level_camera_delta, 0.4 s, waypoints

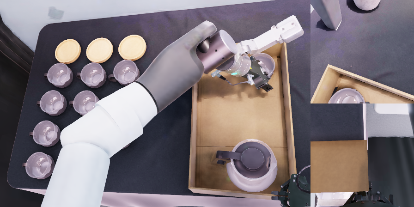R 83 792 77, -70 71 8, -12 0 -99, 3. L 95 823 390, 48 87 14, 28 0 -96, 5. Camera 875, -23 90 37, 97 25 0

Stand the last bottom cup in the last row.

R500500500500500500497 L500486498500500500495
